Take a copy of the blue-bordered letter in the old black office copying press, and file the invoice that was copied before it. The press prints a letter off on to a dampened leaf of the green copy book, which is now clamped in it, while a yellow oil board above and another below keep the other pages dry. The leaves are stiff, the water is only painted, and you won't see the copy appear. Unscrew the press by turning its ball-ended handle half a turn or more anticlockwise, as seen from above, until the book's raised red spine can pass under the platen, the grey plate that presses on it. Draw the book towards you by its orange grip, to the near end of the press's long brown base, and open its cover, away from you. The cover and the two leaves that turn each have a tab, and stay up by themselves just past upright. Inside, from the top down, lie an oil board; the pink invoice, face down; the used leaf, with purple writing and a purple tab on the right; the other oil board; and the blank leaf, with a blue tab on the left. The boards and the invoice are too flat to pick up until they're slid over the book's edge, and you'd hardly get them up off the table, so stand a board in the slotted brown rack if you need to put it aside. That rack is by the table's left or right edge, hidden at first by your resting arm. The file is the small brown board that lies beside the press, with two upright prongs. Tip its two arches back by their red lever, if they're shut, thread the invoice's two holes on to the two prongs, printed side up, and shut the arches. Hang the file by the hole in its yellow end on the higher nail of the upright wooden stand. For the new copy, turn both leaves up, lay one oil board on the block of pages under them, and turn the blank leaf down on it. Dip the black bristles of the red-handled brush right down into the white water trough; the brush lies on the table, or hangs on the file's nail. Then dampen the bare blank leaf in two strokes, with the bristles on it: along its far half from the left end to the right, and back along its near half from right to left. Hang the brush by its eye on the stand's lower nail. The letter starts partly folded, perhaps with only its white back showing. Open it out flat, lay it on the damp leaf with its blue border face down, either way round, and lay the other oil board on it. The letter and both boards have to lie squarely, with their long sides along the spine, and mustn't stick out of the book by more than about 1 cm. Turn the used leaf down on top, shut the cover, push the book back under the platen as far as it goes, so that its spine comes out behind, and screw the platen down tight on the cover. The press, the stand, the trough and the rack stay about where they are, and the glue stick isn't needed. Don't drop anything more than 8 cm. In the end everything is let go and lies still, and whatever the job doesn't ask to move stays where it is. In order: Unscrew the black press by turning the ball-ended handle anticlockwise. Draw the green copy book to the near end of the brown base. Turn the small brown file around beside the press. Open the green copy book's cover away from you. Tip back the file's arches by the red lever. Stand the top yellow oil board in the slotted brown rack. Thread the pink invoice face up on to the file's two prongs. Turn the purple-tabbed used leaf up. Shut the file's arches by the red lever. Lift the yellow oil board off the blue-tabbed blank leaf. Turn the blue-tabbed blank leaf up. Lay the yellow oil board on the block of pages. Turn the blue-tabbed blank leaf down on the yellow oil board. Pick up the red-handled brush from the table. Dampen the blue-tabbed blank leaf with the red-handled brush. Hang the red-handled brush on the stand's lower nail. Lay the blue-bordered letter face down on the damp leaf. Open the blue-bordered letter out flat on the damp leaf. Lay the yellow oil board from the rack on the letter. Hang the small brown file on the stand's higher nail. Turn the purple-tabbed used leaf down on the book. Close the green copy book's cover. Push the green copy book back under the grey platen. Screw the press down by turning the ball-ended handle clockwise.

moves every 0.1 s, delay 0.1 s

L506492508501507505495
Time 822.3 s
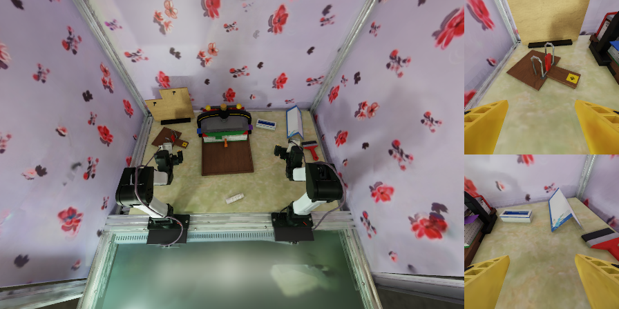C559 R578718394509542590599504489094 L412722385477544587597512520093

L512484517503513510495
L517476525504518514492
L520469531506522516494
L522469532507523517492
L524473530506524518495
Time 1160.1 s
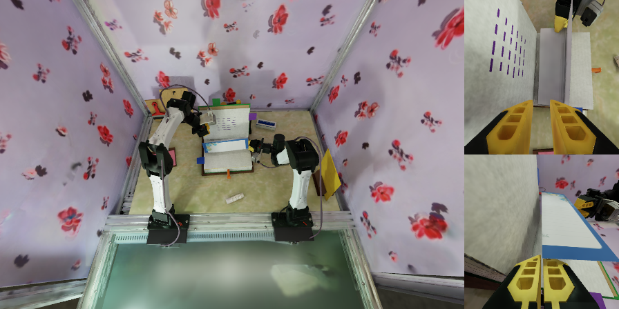C559 R519717392404508528491400499001 L471690396555582513513508401022

L500508480491503502500
L500508480491503501500
L500508480491503501500
L500508480491503501500
L500508480491503501500
L500508480491503501500
L500508481492503501500
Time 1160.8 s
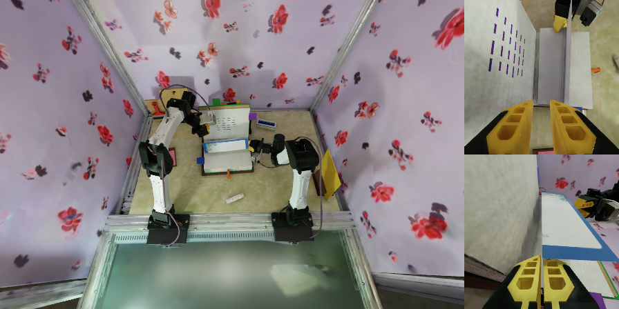C559 R519717392404508528491400500001 L471690396555583512512507401022

L500507484493503501500
L500506487494502500500
L500505490495501500500
L500505491495501500500
L501505492496501500500
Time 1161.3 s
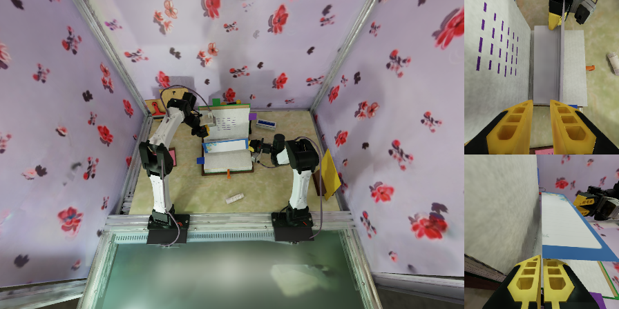C559 R519717392404508528491400500001 L471691393554584509510504401022

L501504492496501500500
L501504493496501500500
L501504493496501500500
L501504493496501500500
L501504494496501500500
L500504494497500500500
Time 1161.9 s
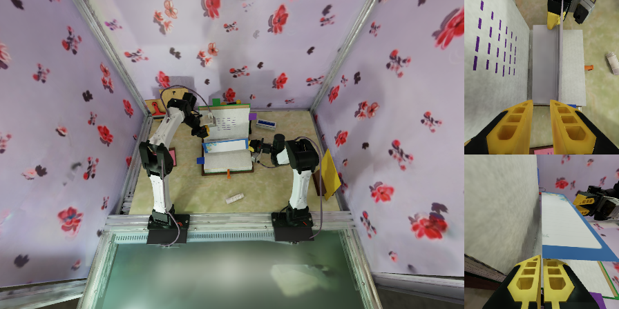C559 R519717392404508528491400500001 L471691392554584508510503401022

L501503495497500499500
L501503495
L501503495
L501503495
R500499501501501497500 L500518493
R500498503501502495500 L500532491498498499500
R500498503500502495500 L501526493
R500496504500502497500 L502513497506498498500
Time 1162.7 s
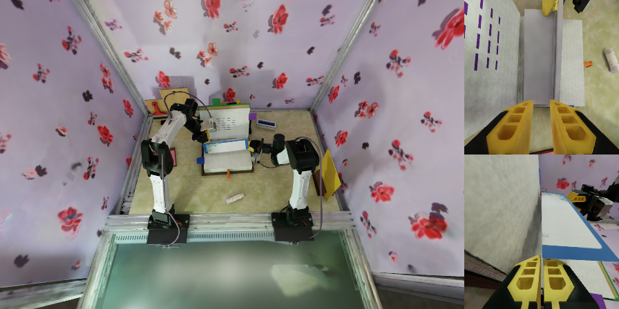C559 R519717392405510528490401499001 L470702388552585499510493401022

R500497504500502498500 L504504499511497497500
R499502503 L503504489510497498500
R499506501500501499500 L503503482509497499500
R499505501 L504498481509497499504
R499505501 L504495480510497499500
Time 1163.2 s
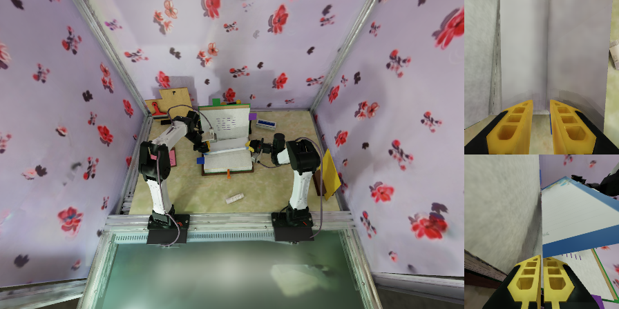C559 R519717392405510528489401499001 L470713380552585499511493401022

R499505501 L503497488509497499523
R499505501 L501502495508497499521
R499505501 L497509507507498499530
R499505501 L494513511506498499520
R499505501 L494510513505499499510
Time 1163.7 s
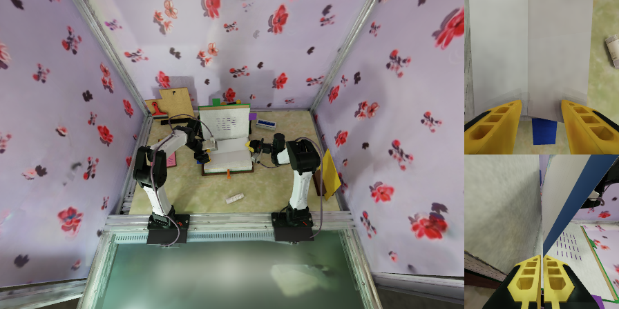C559 R519717391404511528489401499001 L471717373552585501511495401059

R500505502 L497506516505499499517
R500504502 L497503518505499498517
R500504502 L498500519506499498509
R500504502 L499496520507499498500
R500504502 L500493518506499498500
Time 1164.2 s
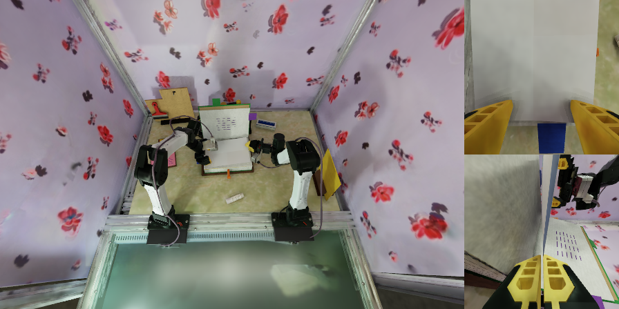C559 R519717391404511528489401499001 L471720375553585503511497401080

R500504502 L499493516505499498500
R500504502 L500493512504500498500
R500504502 L502494507503501498500
R500504502 L503494504502501499500
R500504501 L504494502501501499500
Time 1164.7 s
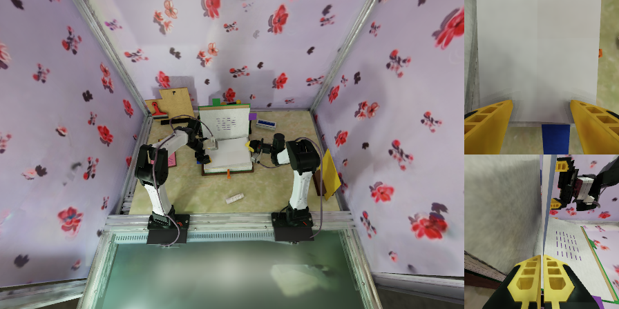C559 R519717392405511528488401498001 L472720377553585504510499401080

R500503501 L503494504
L502494505
L502494505
L502494504
L502495504
L502495504
L502495504
L502495504
L502495504
L502495503
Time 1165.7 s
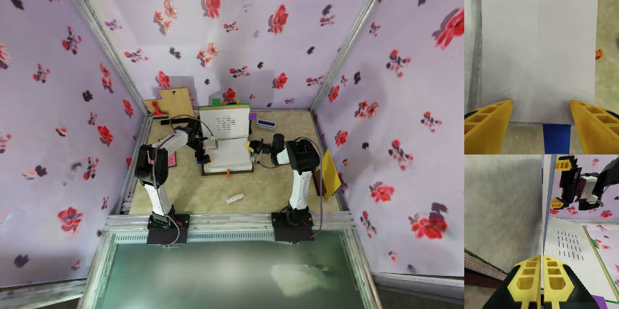C559 R519718392405511529488401499001 L472719377553584505510500401080

L501497502
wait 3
L498504504501499499500
L495508509502499498500
L494512509502499498500
L495514507
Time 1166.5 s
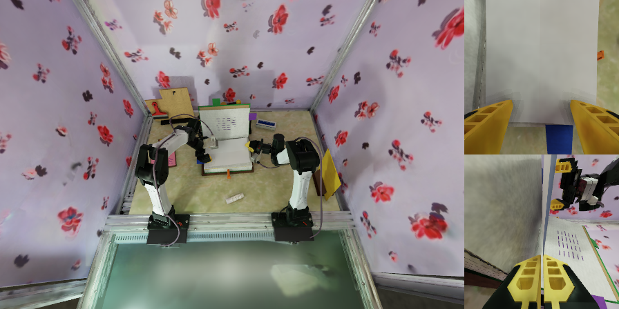C559 R519718392405511529488401499001 L472719378554584505510500400080

L495514507502499498500
L495514504
L496513502
L496511501
R500499500500500500517 L496510501
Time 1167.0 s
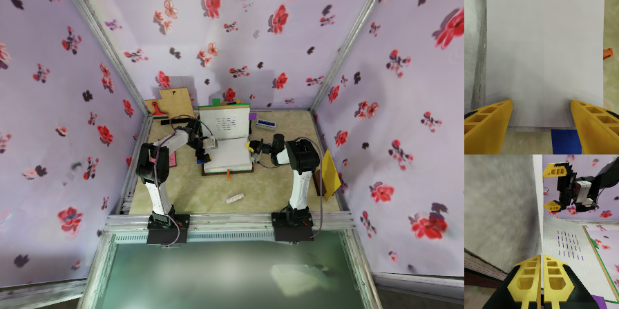C559 R519718392405511529488401499000 L472721380555583506510501400080

R500499500500500500517 L495511500
R500500500500500500512 L495510500
R501504500497500499500 L495509499
R501505499496500499500 L495508500
R501505500496500499500 L495508500
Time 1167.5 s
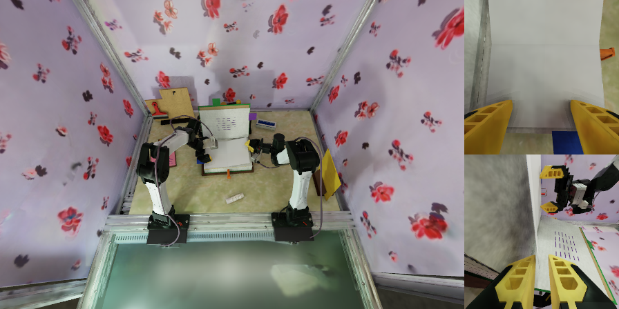C559 R519717392404509528489401495016 L472722380555583507510502400080

R501505500496501499500 L495508499
R501505500496501499500 L495508499
R515500502496501499500 L495508500
R529495503495501499500 L495508500
R525495501495501499500 L495508499
R530492502496500500500 L495508499
R528487500 L495508500
R528479496495502502500 L495510500
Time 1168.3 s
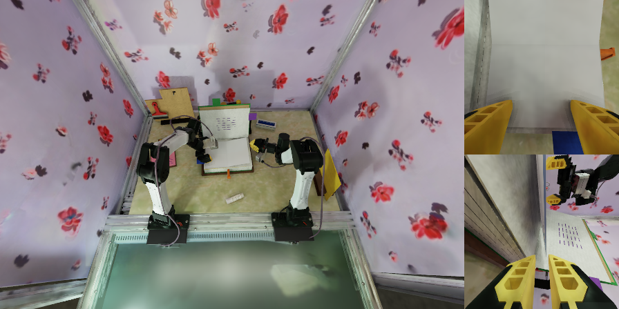C559 R527719394406512532487401500016 L472722380555583507510502400080

R528471495490507502500 L495513499
R530463491486512503500 L495513499
R531464488481515504500 L495512499
R534470488477518505506 L495512499
R535475487475519506506 L495512499
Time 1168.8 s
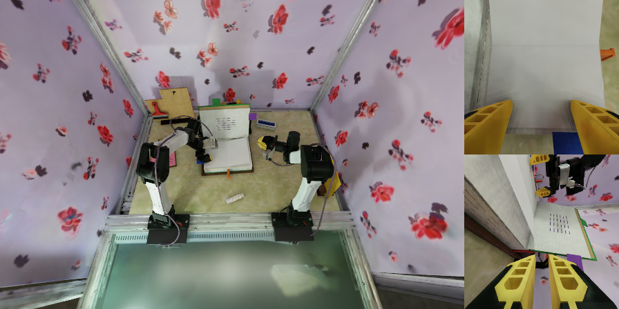C559 R538708392410513542490401510018 L472722380556583507510502400080

R530482487476518506505 L494497500501499501500
R526487487478516506500 L493482500
R522491487480514505500 L493469500502499501500
R518495489483512505500 L493464502503499500500
R518493488484512505500 L492457501504498500500
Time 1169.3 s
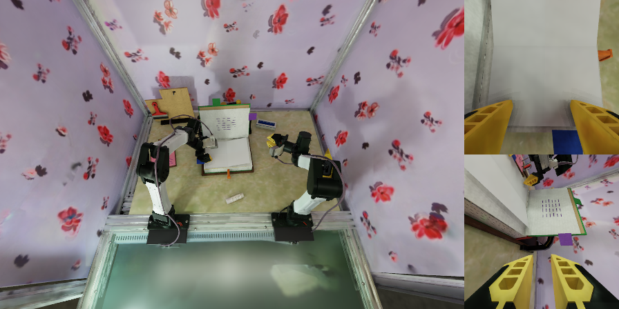C559 R548700389419519555498404530024 L472720381556583506510501400080

R519492487484513505500 L491456498504499500500
R520490487485513505500 L491456497503499500500
R517491488487511505500 L492460497503499500500
R511497490490507504500 L493469496
R506502491491505503500 L494477494
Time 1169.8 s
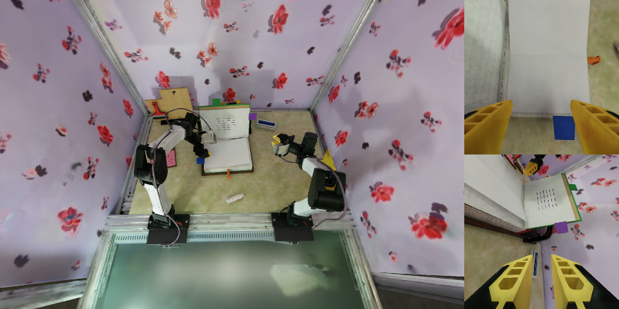C559 R553696387426522563506409540024 L471711382556582508510503401080

R504502492493503502500 L495484494501499501500
R503499493495502502500 L497487494501500501500
R503497494497502502500 L498489494
R503496494498502502500 L498491493500500501500
R503496494 L498494492500500502500
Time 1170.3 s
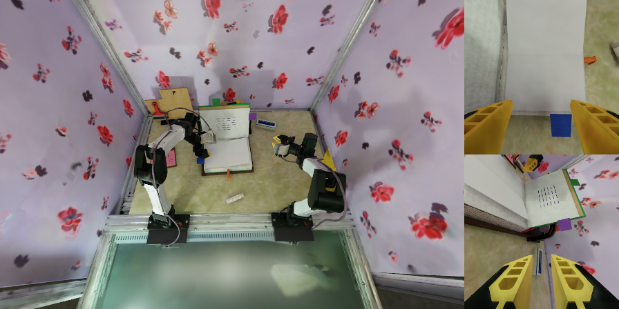C559 R554697386427525564508411545024 L471711381556583507510501401080

R503495495 L498497492499500502500
R503493495 L498498491
R503493496 L498498491
R503493495 L498498491
R503493495 L498497492
R503493495 L498497493
